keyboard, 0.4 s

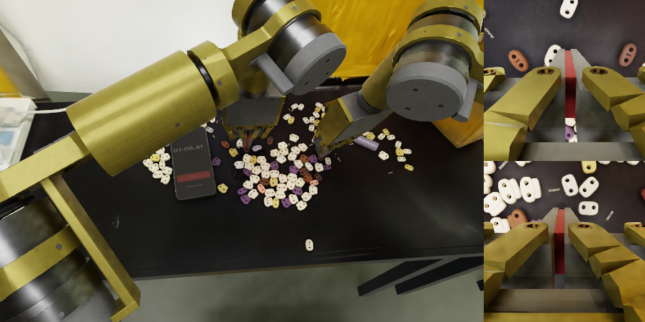R 174 540 349, -9 97 21, 92 0 39, 0. L 22 538 368, -1 98 20, 100 0 7, 0. Camera 559, 2 86 51, 100 -2 0

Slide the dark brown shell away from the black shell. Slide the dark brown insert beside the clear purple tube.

R> d3 w8 e11 L> d7 w12
